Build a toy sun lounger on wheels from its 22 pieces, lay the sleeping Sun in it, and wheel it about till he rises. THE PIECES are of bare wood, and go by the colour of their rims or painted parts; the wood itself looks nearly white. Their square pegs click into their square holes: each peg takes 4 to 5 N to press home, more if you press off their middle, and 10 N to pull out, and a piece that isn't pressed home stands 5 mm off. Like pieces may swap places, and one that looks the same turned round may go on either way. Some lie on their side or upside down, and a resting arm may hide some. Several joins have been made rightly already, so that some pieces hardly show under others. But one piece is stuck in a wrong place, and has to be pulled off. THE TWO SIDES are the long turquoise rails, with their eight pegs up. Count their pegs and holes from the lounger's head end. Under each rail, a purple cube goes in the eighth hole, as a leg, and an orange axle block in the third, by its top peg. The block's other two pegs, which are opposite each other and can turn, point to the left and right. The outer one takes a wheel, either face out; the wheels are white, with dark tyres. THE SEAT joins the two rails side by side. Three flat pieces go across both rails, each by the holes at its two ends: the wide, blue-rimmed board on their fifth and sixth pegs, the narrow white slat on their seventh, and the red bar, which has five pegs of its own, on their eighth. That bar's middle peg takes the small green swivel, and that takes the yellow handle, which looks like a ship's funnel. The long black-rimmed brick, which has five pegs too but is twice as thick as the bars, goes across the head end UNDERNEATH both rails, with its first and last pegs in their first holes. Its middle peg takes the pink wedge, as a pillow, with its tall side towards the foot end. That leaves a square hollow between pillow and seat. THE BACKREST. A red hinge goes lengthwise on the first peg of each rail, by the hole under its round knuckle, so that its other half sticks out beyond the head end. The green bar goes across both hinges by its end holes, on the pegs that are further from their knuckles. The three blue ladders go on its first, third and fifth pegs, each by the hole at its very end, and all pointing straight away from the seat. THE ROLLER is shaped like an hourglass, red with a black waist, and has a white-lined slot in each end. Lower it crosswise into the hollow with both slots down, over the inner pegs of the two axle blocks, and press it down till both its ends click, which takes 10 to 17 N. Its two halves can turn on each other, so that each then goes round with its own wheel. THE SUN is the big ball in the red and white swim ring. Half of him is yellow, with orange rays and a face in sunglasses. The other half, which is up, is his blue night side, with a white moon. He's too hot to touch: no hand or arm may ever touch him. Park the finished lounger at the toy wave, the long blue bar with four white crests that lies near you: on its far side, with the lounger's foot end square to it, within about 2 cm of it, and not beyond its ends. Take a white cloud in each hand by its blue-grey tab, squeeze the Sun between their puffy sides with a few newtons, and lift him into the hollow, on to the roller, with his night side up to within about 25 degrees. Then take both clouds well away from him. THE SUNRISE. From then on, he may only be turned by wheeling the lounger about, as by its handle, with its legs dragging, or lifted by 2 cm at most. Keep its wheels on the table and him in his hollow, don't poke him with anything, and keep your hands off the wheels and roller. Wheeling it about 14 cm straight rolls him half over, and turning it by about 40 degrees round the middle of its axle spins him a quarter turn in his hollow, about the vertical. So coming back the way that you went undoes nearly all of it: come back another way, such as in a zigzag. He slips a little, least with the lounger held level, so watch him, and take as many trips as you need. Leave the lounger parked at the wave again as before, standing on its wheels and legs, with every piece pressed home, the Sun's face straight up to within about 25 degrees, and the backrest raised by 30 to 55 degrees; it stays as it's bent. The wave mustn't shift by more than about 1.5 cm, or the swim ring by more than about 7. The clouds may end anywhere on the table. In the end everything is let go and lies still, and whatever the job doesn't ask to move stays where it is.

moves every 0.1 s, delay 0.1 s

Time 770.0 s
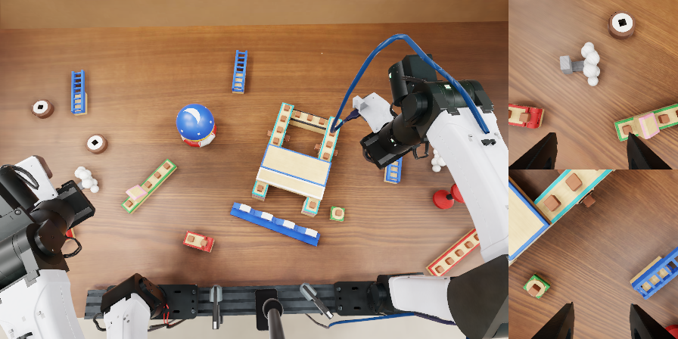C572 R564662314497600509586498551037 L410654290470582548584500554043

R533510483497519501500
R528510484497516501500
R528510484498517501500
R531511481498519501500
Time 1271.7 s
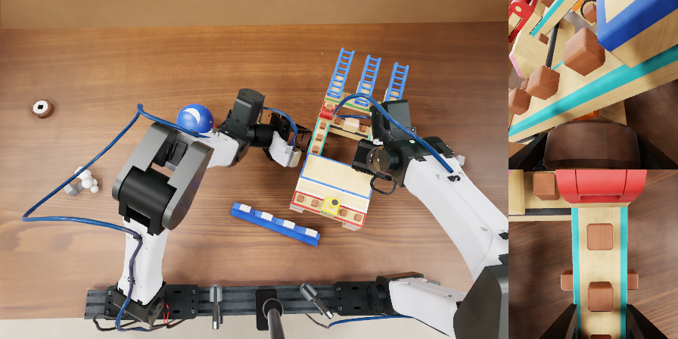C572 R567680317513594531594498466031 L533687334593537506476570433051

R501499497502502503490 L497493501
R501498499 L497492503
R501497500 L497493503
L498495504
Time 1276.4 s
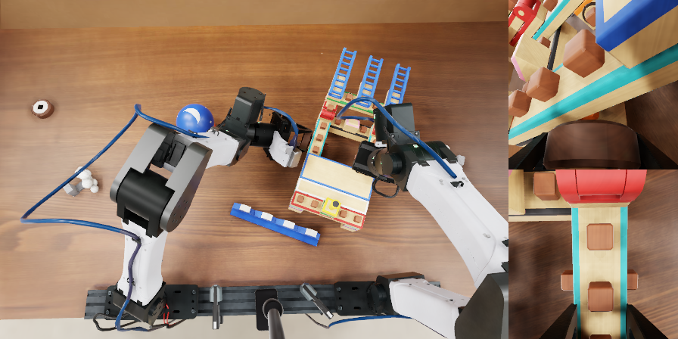C572 R567680316510594532594502465031 L533686333593537505475571434051

hold
hold
L500499501494500502490
L500499500488500504490
L500498502485500505490
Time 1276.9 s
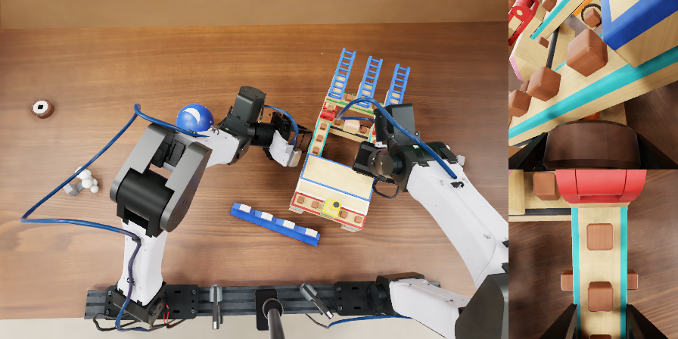C572 R567680316510594532594501466031 L533686333592539502473568431051

L500498502484499505490
L501498502484499505490
L501499502483499505490
R502501500 L502501502482499505490
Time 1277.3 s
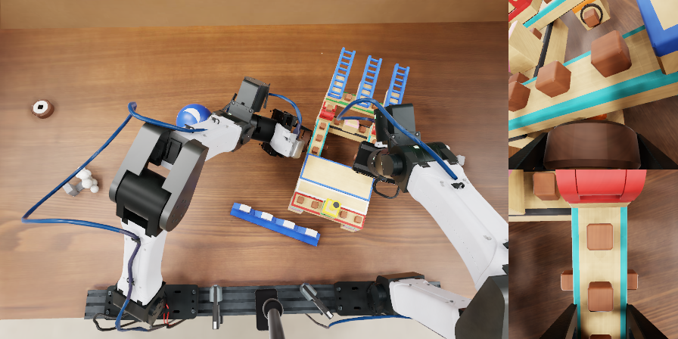C572 R566680316509594533594503466031 L532685332588546495469551420051

R503502500 L503502501482500504490
R503502500498502498490 L503503501481500504490
R503502500 L503503500481500504490
R503502500 L503503500481500504490
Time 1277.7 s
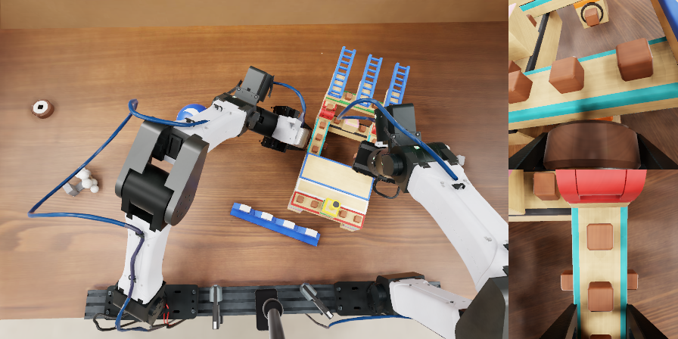C572 R566679316509594533594503466031 L532685333584552486466532411051

R502501500 L503503500481500504490
R502501500 L503503500481500503490
R503500501 L503502501481500503490
R503500502 L503500502487499500518
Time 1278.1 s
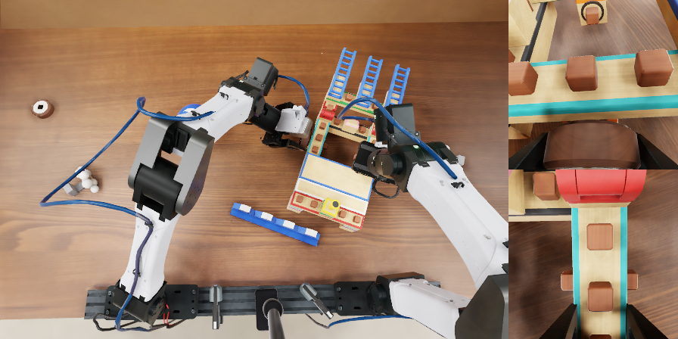C572 R566680316509594532594503465031 L532686332580555475464510407051

R502499502 L503499502494499498518
L502500501496499498515
R499497501 L498507504498498502500
R498497501 L496510505499498504500
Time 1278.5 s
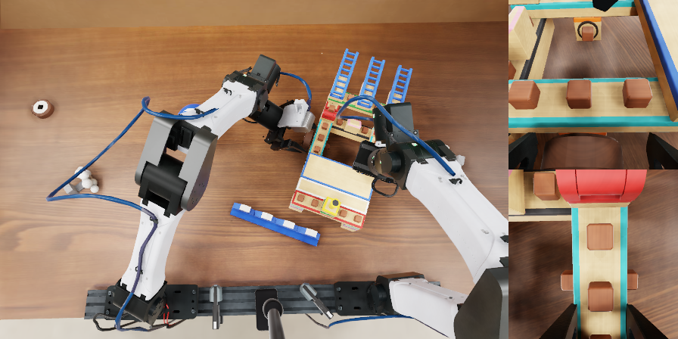C572 R568681316513594531593500463031 L534683331582549469463503407067

R497497501501499502490 L495513506500498505500
R496497501501498502490 L495514506500498505500
R496497501501498502490 L495515505500498505500
R496497501501498502490 L494515504499498505500
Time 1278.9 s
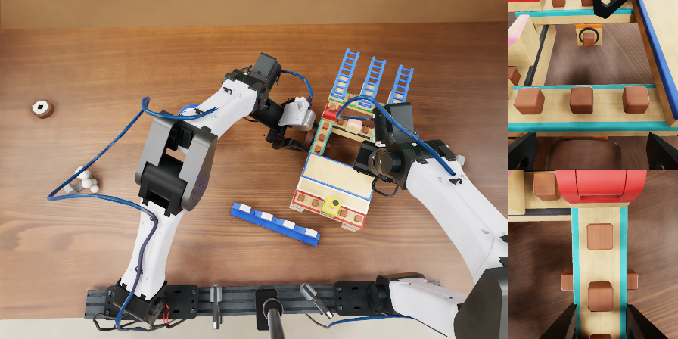C572 R568681316513594531593499463031 L535682331582548469463504407067

R497497501 L494513503500498505500
R498497501 L496509502500498504500
R499497501 L497504501
R500497501 L498502501
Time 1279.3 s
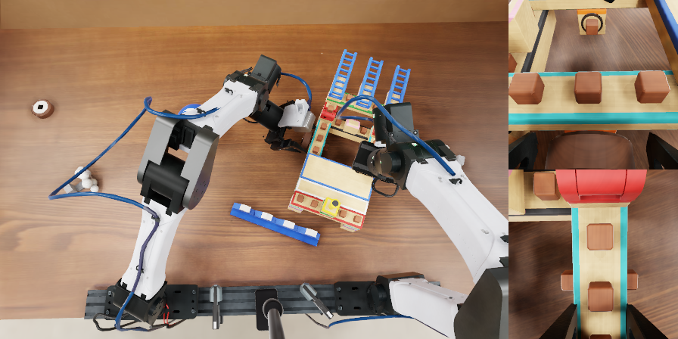C572 R567681316511595531593501465031 L534685332580552470464502407067

R501497501
R501497501
R501498501
hold
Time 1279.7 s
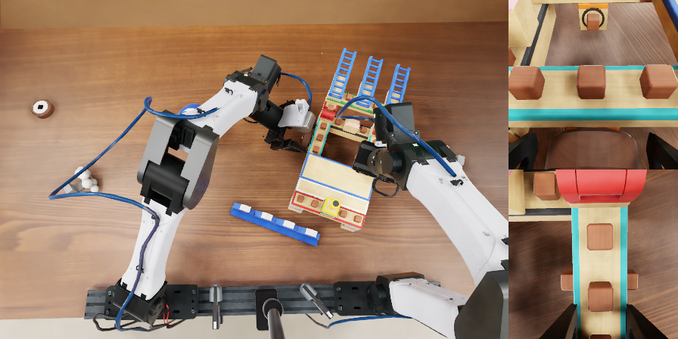C572 R567680316510594531594501465031 L534685332580552471465502406067

hold
hold
L499500498
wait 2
L500498500
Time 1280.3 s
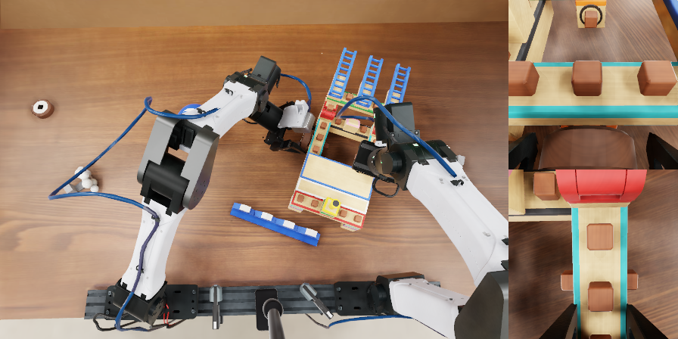C572 R567680316510594532594502465031 L533686332580552470465501406067

L497494502
L493491503
L487485505
L484479510502500498500
L484472513505501497500
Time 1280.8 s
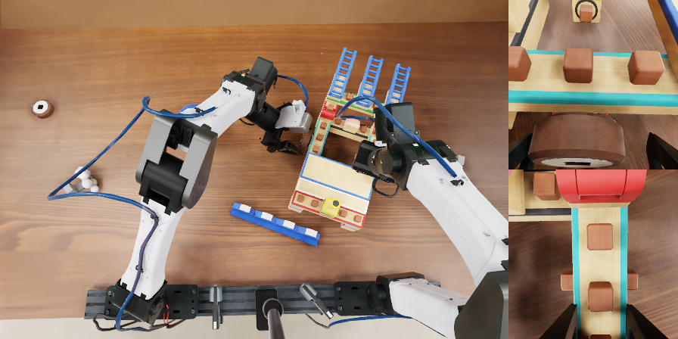C572 R566680316510594532594502466031 L530686331579553468466495406067

L485468515507502496500
L492472513508502495500
L498477511509502495500
L502481507507502495500
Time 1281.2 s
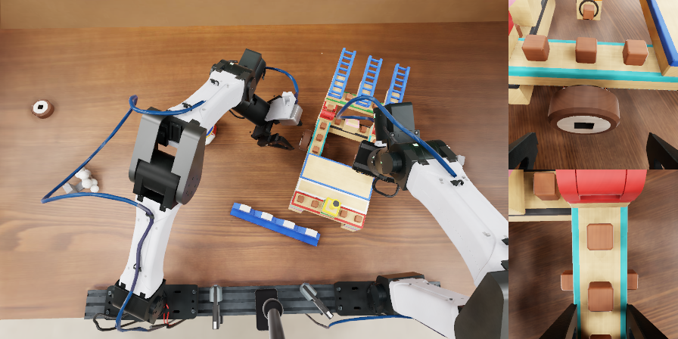C572 R567680316510594532594501466031 L525683333579553469466495406067

L503482505506502496500
L503482505506501496500
L503482505505501496500
L502483504504501496500
